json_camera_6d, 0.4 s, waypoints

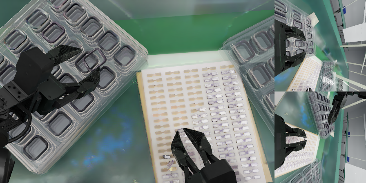R 99 94 778, -29 -61 74, 92 -38 6, 13. L -106 -67 784, 55 -45 70, 71 69 -11, 55. Camera 863, 0 -25 -97
{"right": {"position": [0.099, 0.094, 0.778], "rotation": [-0.245, -0.699, -0.671, 0.923, -0.379, 0.058], "gripper": 0.013}, "left": {"position": [-0.106, -0.067, 0.784], "rotation": [0.436, -0.564, -0.702, 0.715, 0.691, -0.111], "gripper": 0.055}}

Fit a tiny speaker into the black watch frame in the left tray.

{"right": {"position": [0.099, 0.093, 0.778], "rotation": [-0.245, -0.698, -0.673, 0.923, -0.380, 0.058], "gripper": 0.010}, "left": {"position": [-0.124, -0.078, 0.796], "rotation": [0.399, -0.609, -0.686, 0.725, 0.667, -0.170], "gripper": 0.056}}
